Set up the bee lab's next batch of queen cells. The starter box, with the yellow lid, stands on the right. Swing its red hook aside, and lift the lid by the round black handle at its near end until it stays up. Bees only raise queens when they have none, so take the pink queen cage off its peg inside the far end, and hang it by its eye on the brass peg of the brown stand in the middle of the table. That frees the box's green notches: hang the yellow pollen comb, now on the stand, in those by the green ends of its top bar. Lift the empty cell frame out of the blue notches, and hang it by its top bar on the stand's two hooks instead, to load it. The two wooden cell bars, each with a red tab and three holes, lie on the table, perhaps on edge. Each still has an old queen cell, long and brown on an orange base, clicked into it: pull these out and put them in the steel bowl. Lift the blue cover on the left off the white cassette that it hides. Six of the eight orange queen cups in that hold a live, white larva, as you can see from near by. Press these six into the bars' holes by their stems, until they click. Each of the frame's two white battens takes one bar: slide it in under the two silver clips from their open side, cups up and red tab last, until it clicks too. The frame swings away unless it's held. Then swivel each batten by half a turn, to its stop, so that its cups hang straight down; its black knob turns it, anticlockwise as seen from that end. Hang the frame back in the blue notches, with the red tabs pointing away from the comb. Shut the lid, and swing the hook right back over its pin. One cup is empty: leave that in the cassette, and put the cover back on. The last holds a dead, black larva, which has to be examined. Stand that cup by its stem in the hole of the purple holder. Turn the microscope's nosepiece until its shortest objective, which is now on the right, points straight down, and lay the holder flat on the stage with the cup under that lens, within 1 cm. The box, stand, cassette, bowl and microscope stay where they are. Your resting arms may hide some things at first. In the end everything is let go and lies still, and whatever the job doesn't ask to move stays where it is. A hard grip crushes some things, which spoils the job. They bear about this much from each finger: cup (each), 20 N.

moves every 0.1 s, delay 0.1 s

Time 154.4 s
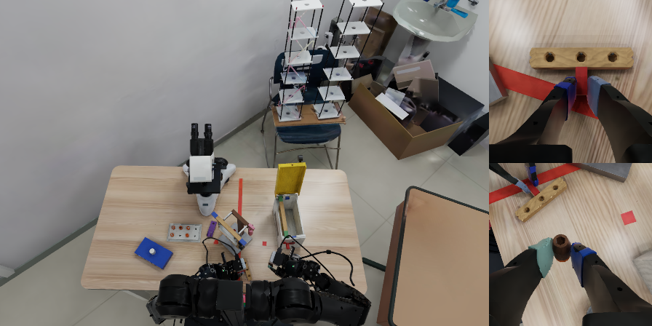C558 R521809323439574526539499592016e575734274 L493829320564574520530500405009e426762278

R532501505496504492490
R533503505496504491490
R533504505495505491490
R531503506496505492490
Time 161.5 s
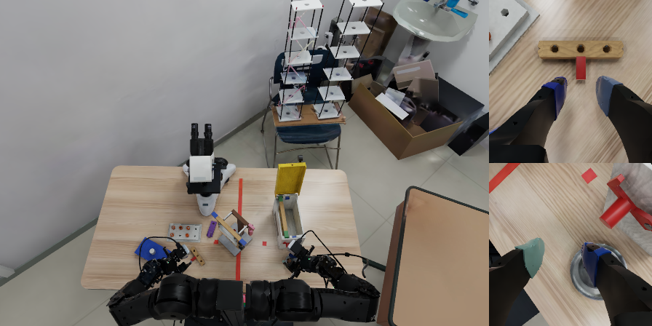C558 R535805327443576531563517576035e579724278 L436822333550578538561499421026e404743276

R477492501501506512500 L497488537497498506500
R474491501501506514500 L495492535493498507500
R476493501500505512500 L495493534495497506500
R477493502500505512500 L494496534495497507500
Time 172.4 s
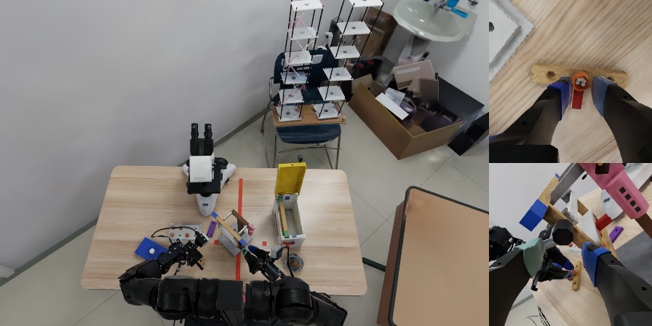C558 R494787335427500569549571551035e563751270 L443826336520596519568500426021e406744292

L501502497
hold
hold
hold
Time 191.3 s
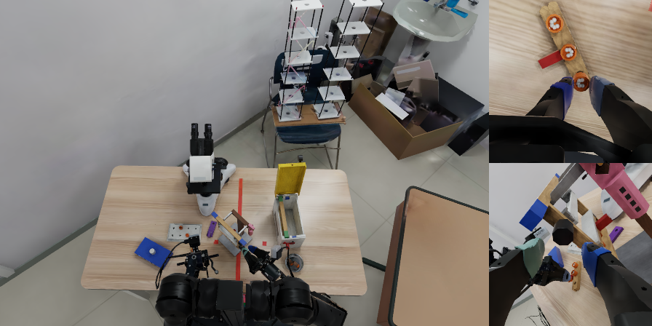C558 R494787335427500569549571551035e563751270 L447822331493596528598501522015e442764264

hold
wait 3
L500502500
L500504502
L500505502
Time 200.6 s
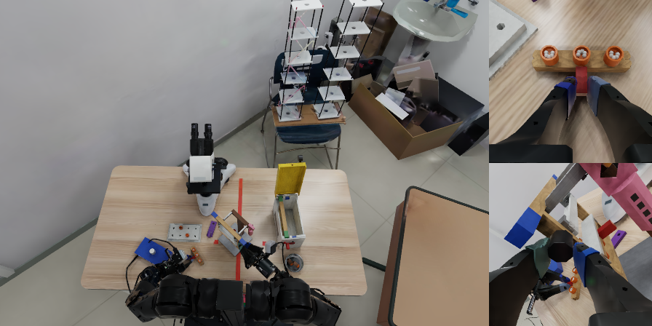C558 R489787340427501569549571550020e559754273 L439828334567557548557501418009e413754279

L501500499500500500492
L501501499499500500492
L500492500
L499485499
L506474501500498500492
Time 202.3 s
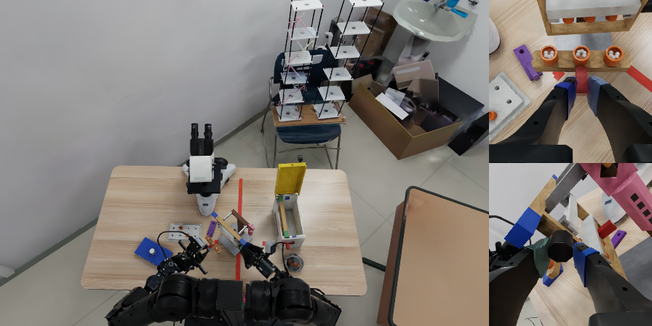C558 R489787340427501569549571550020e559754273 L460797338560558556568500427009e405742267

L516480503500498499492
L515481504
L513483504501498499492
L510486504
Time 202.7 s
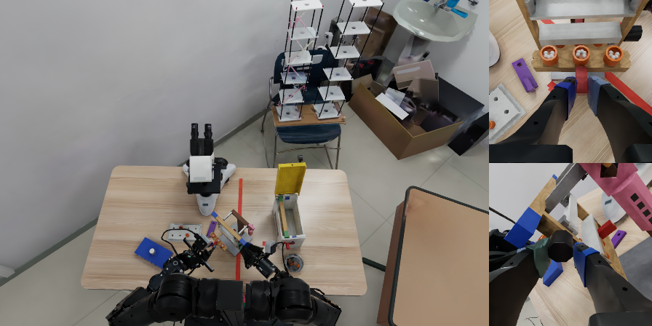C558 R489787340427501569549571550020e559754273 L465790338558558557570500429009e405742267

L509489502
L506493504
L507496505
L507497506
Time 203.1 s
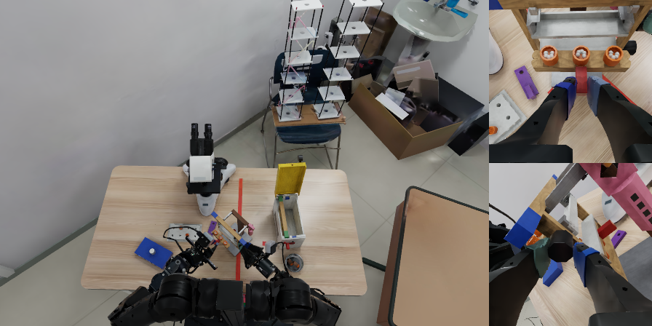C558 R489787340427501569549571550020e559754273 L468787340558558558571500429009e406744268

L506497506500499499492
L505498506
L504499504
L502499502
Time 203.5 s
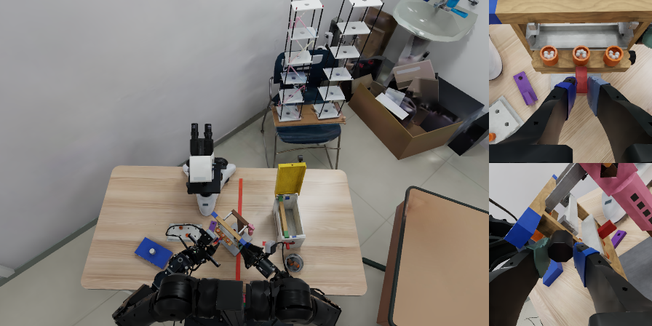C558 R489787340427501569549571550020e559754273 L470786342558557558571500430009e407746269

hold
hold
hold
L502499503501499500492
L504499504501498501492
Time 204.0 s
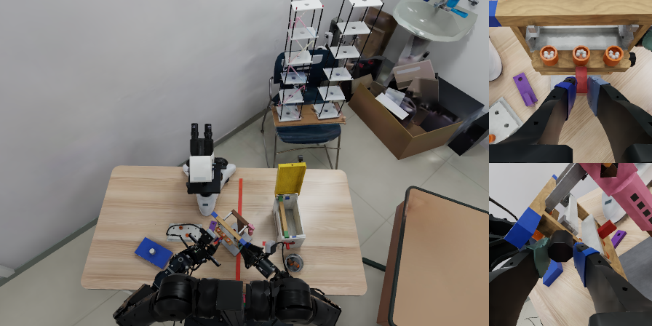C558 R489787340427501569549571550020e559754273 L471786342557557559572500430009e408747270

L506500505
L507499506
L506499507
L505501507
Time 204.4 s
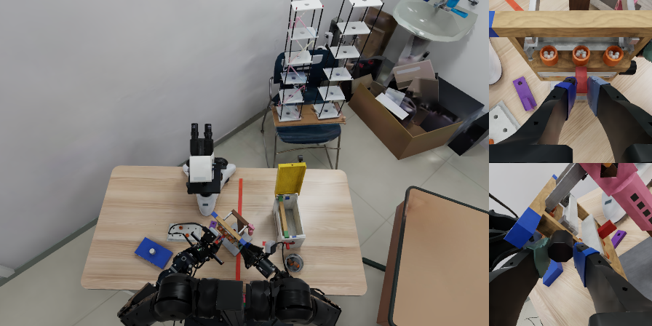C558 R489787340427501569549571550020e559754273 L473786344556557560573500431009e410750271

L503501505
L504500504
L505500505
L504500504
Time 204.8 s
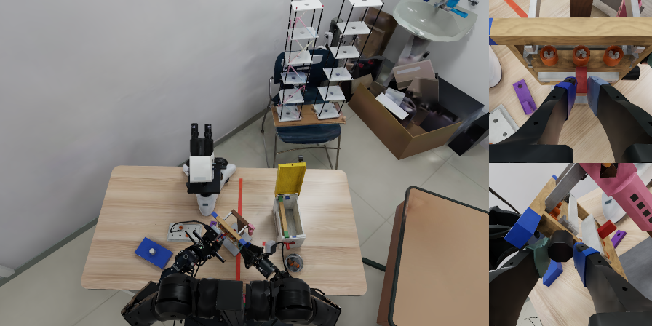C558 R489787340428501569549571550020e559754273 L474787346556558560573500432009e412752273

L504500504
L505500505
L504500504
L502500502
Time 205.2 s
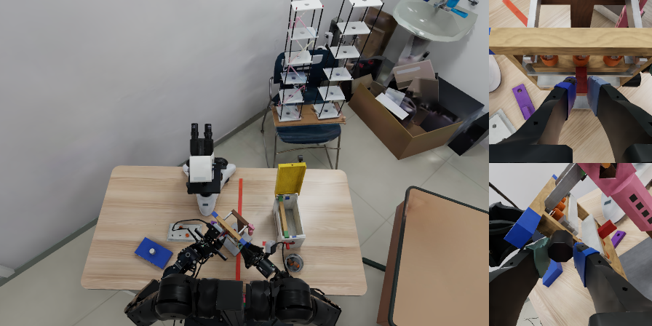C558 R489787340428501569549571550020e559754273 L476787347556557560573500432009e413753274

hold
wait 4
L500500500500500500516
L500500500500500500516
L501500500500500500512
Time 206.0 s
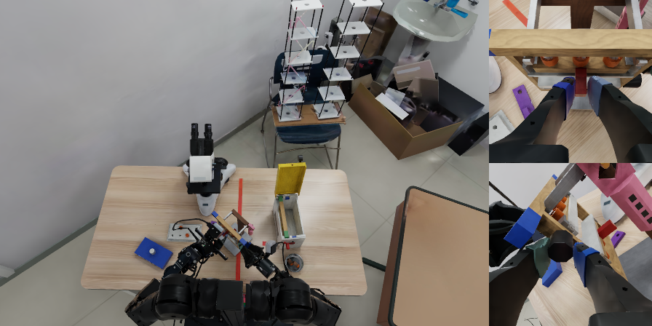C558 R489787340428501569549571550020e559754273 L476787348556557560573501431017e413754275

hold
hold
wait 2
L493498494
L487495487
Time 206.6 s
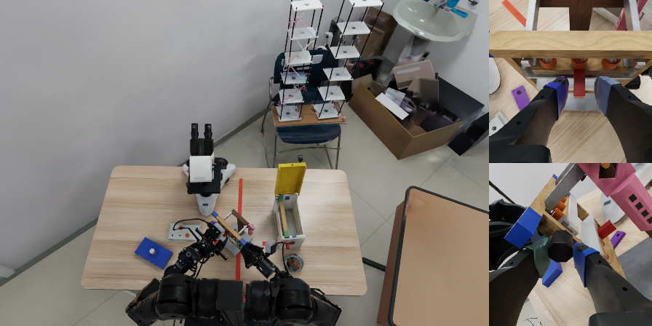C558 R489787340428501569549571550020e559754273 L476786348556557560573501431024e413753274

L481492480
L481491478
L483493481
R500500500513500487490 L492497489
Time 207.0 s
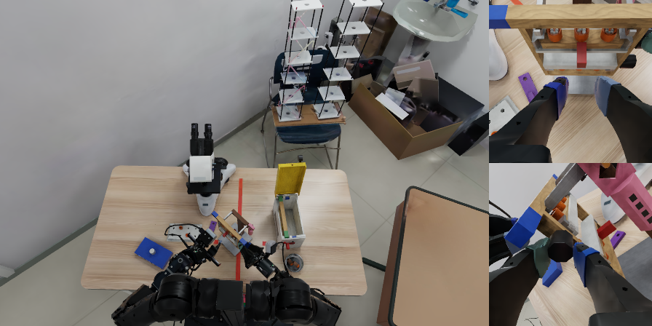C558 R489787340428501569549571550020e559754273 L469784341556557560573502431024e407745269

R500500500526500475490 L498499496
R500500501530500472490 L501499499
R500500501531500472490
R500499500531499472490
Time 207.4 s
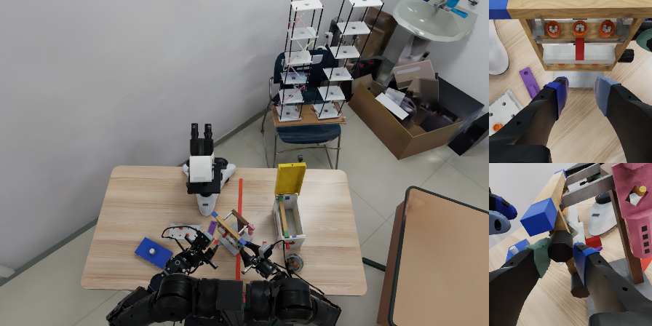C558 R489788340428502569567529569020e559754273 L467783339555558560573502431024e405742267

R501499500530499472490
R500499500530499472490
R500500499530499472490
R500500499531498472490
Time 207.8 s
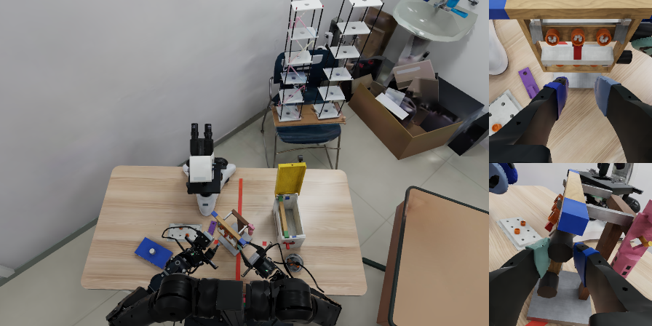C558 R489788340429502570566467568020e560753274 L468783339556557560573501431024e405742267

R500500499531498472490
R500500499517498484490e499501496
R499500498504499496490e498501494
R500501498499500500514
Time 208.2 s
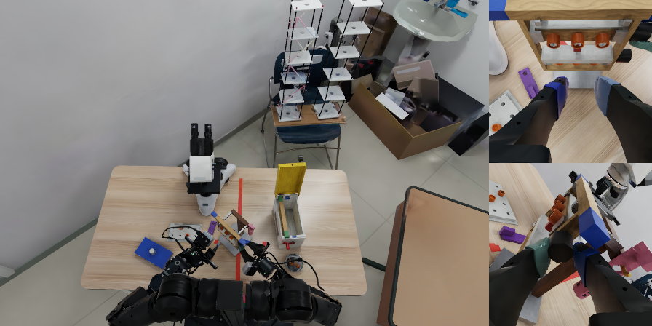C558 R489788341428502570548429551020e560753275 L468783339556557560573501431024e405742267

R499500498499499501514
R499499498499499501511
hold
hold
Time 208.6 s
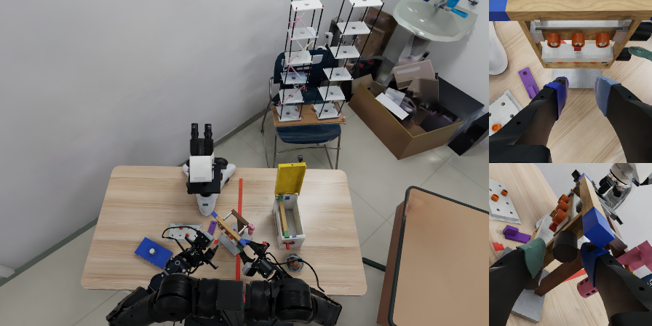C558 R489788340428504569547429553033e560753275 L468783339556557560573501431024e405742267

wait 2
R500499500488500513500
R499499500475500525500
R500501501470501528500
R500501501469501528500
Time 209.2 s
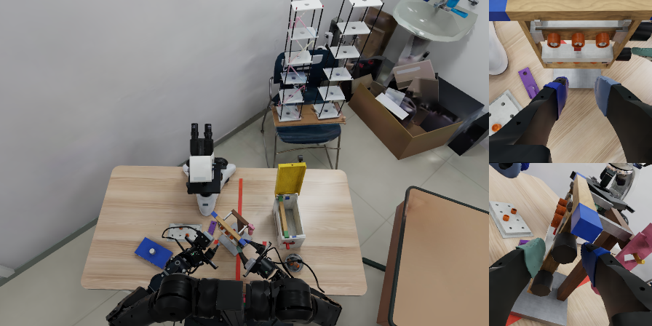C558 R489788340427502569561457566033e560753274 L468783339556557560573501431024e405742267

R501501500469501528500
R500500500469501529500
R499500500469501529500
R499500500470500529500
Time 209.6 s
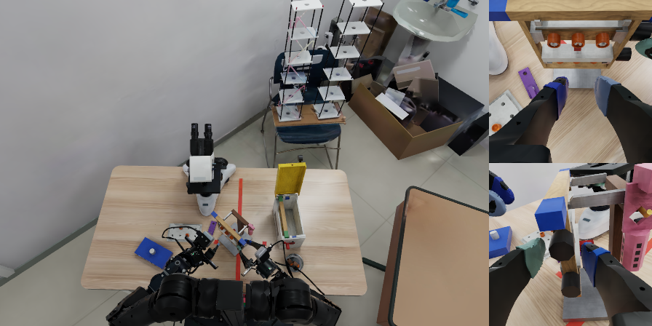C558 R489788340428502569568519571033e559754272 L468783339556557560573501431024e405742267

R499501500470500528500
R499502500469500528500e494503493
R499502499482500516500e495503493
R500502499496500504500
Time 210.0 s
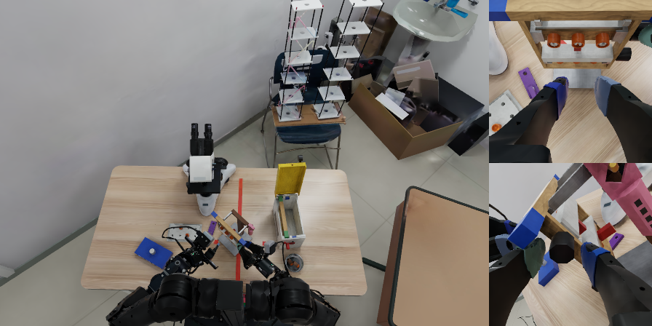C558 R489787340428501569550569552033e558755271 L468783339556557560573501431024e405742267

R500502500499500499475
R500502500499500499475
R500501500500500499487
R500501500500500500490
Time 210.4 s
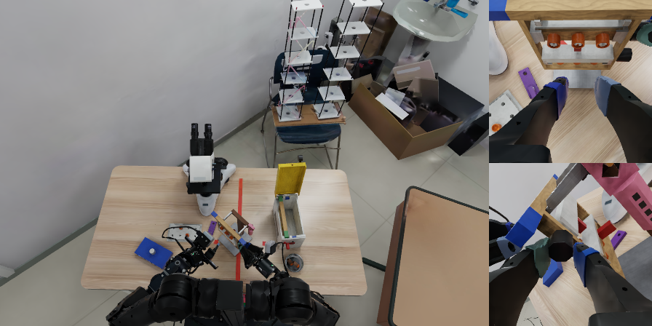C558 R489787340428501569549571550020e558755270 L468783339556557560573501431024e405742267

R500501500500500500490
R500501500500500500490
R500501500513499487490
R500501500526499475490
R500500500531499471490
R500500500531499471490
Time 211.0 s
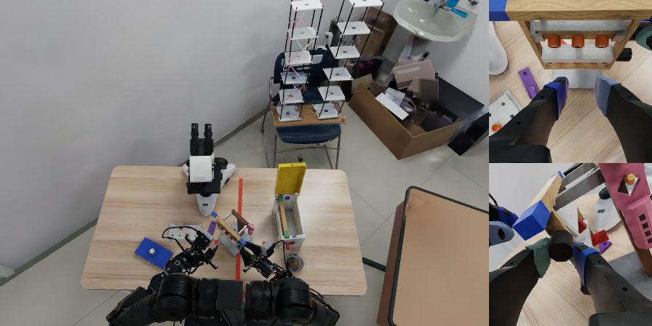C558 R489787340428502569563543565020e558755270 L468783339556557560573501431024e405742267

R499500499531499471490
R499500499531499471490
R499500499531499471490
R500500499531499470490
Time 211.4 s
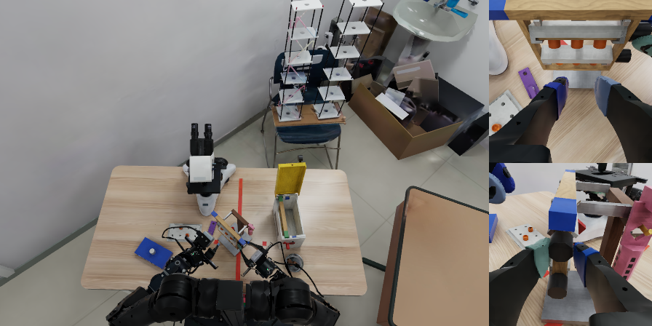C558 R489788340428502570568481571020e558755271 L468783339556557560573501431024e405742267

R500500499531499470490
R499500499531498471490
R499501498517498483490e499501498
R499501498504499496490e498501496
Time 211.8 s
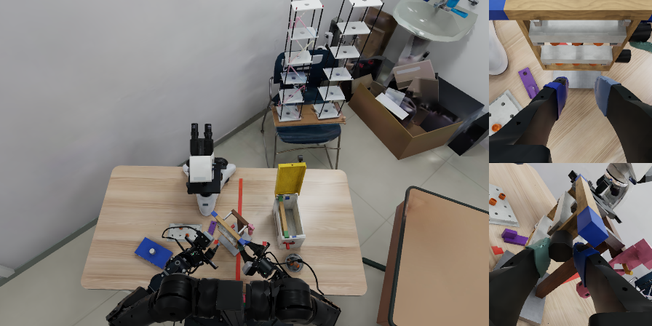C558 R489788340429502570549430552020e559754273 L468783339556557560573501431024e405742267

R499502497499499500514
R499501498499499500514
R499501498500499500511
R499501498
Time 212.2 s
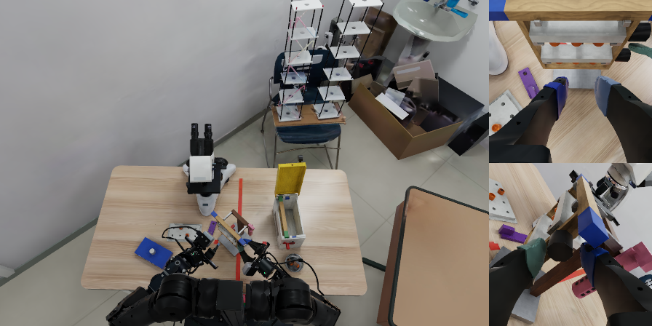C558 R489788340428503570547428551032e559754272 L468783339556557560573501431024e405742267

hold
hold
hold
R506499496
R511498494500501500500
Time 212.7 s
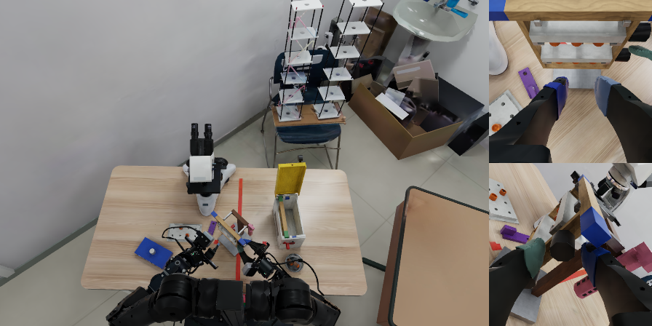C558 R489788340428503569547428551033e559754272 L468783339556557560573501431024e405742267

R513498493
R509497497501502501500
R507498498e499499490
R507498497e499499490
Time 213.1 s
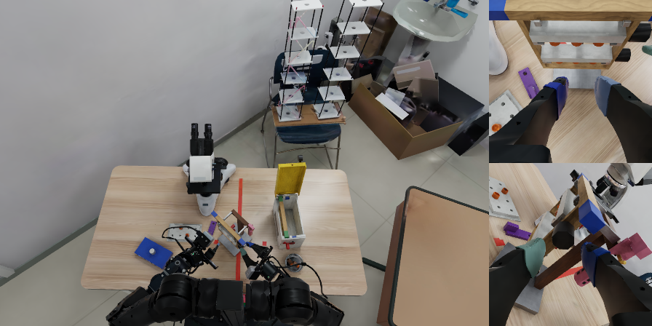C558 R493788337428502570547428551033e561752270 L468783339556557560573501431024e405742267

R507499496
R505499496
R506499496
R507498498
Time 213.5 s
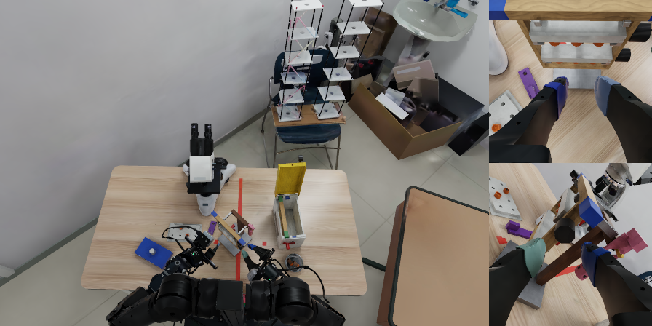C558 R494788335429502570548429551033e561752267 L468783339556557560573501431024e405742267

R505498500
R503498501e498500495
R502498502e498500495
R501499502
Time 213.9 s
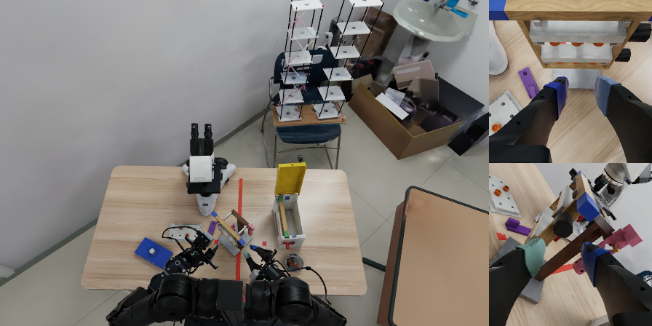C558 R496788334429502570547428550033e561751266 L468783339556557560573501431024e405742267

R500498501
hold
hold
hold
hold
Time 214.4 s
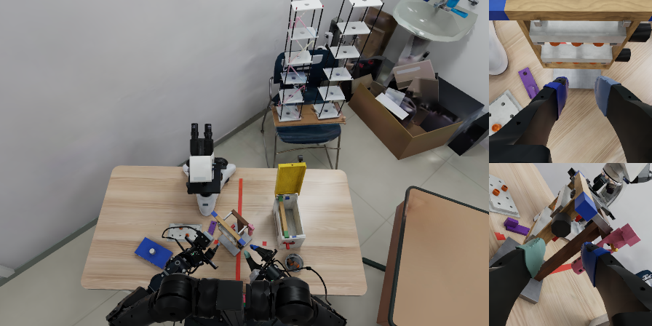C558 R496787334429502571548428550033e561750265 L468783339556557560573501431024e405742267

hold
R504490496492501499500
R508481492484503498500
R509475493482503498500
R504473497482502499500
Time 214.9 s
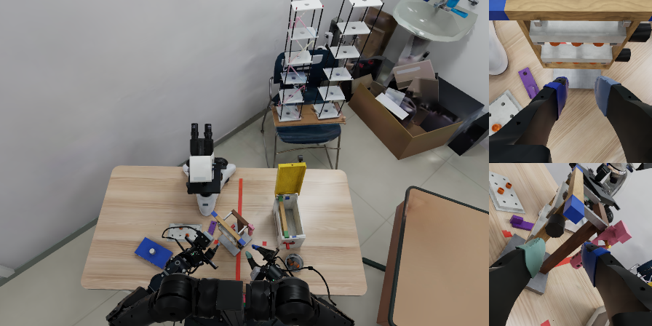C558 R498783333432513572549436559033e566745264 L468783339556557560573501431024e405742267

R500474504482502500500
R498475508482502500500
R493479512483503500500
R490480516484503499500
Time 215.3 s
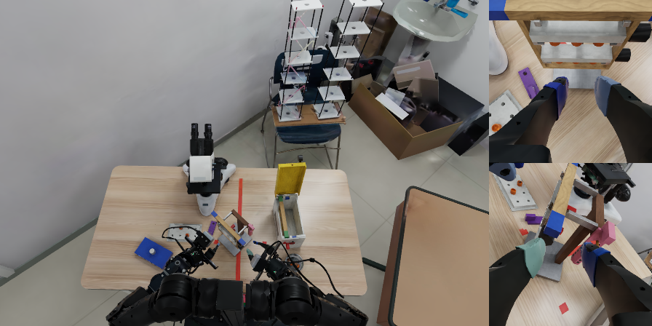C558 R499775334435534568552455573033e572738266 L468783339556557560573501431024e405742267

R486484518484504500500
R483485520485505501500
R480491520485506500500
R477494520485506500500
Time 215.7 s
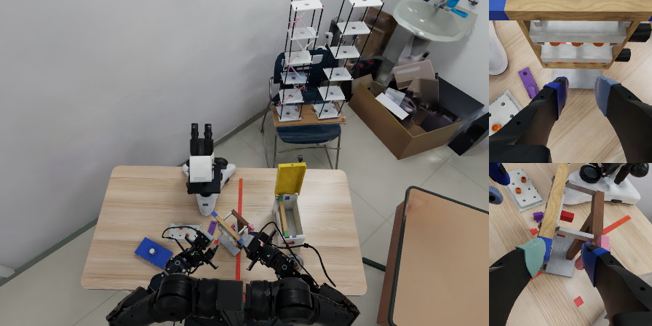C558 R494771341441552562558475577033e567746273 L468783339556557560573501431024e405742267

R475498517485506500500
R479502515487506499500
R482503511490505500500e469515523
R486504508492504499500e475511516
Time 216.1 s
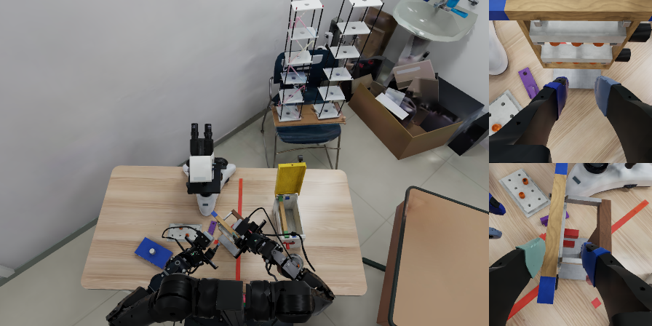C558 R485771347445563555564490576033e554757286 L468783339556557560573501431024e405742267

R489505506493504499500
R491504506495503499500
R493504504495503499500
R494504503496503499500
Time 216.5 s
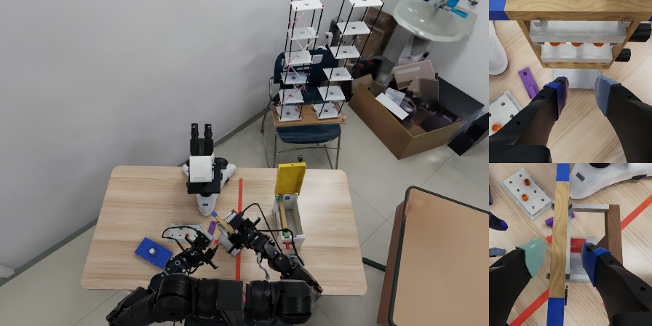C558 R481772349448568552568496573033e546760291 L468783339556557560573501431024e405742267

R493504503496502499500
R493504503495502499500
R494503503496502499500
R497502501
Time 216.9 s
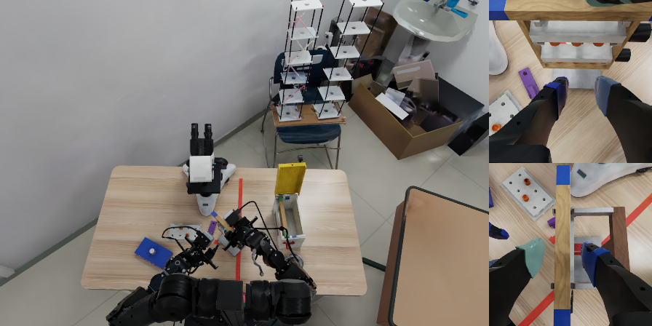C558 R478773350450571550570500571033e543761294 L468783339556557560573501431024e405742267

hold
R501502500
hold
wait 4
R498510502
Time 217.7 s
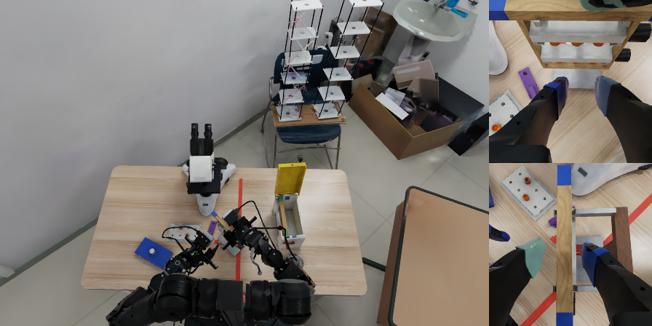C558 R478774351451572549571500571033e542761294 L468783339556557560573501431024e405742267

R496518504
R496519502
R496515500
R497508500
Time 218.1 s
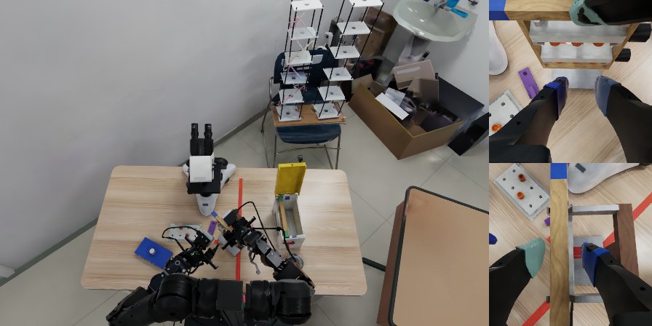C558 R477779352452572549571500570033e542761293 L468783339556557560573501431024e405742267

R498503499
R498500499500499501466
R498500499500499501466
R499500499500499500480
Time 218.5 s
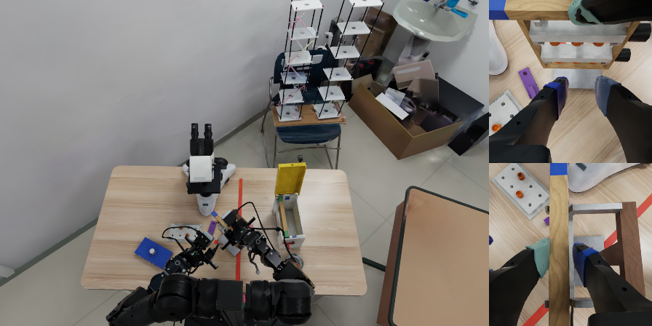C558 R477781352451572549571500570017e541761293 L468783339556557560573501431024e405742267

R499500500500500500485
R499500500500500500484
R500500500500500500484
R500497500 L485499500
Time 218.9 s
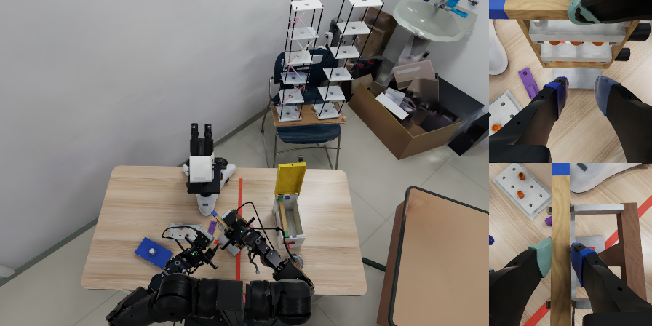C558 R477781352451572549571500571016e541761293 L468783339556557560573501431024e404741267

R500493500 L470499501
R500494500 L475502501
R499492500 L490503500
R499490501
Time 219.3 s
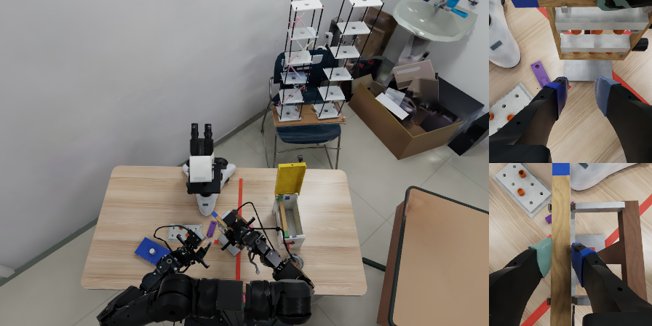C558 R477780352452574548571500571016e541761293 L460783340555557560573502432024e401736267

R493491497
R489493492
R484493486
R482494483
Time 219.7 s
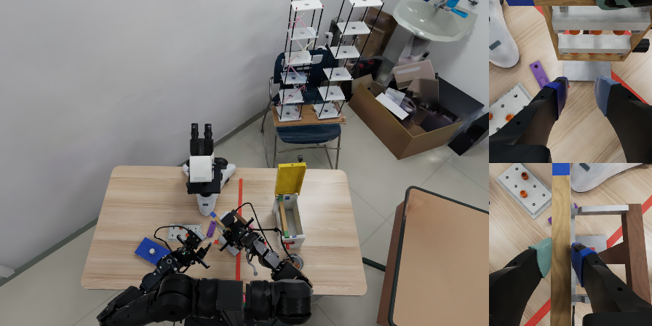C558 R475779350453573549571499570016e539761294 L460783340556557560573501431024e401736267

R483481487
R486470491
R488460499502498502490
R489458502502496502490
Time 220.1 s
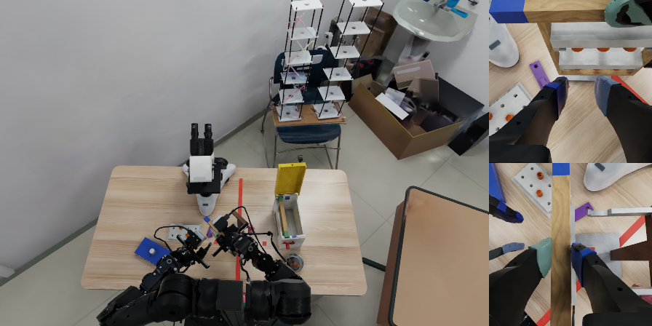C558 R470773344453575546570501571016e534762296 L460783340556557560573501431024e401736267

R491457505501497502490
R494456507501498501490e493477541
R498456508e508465550
R504458511503499499490
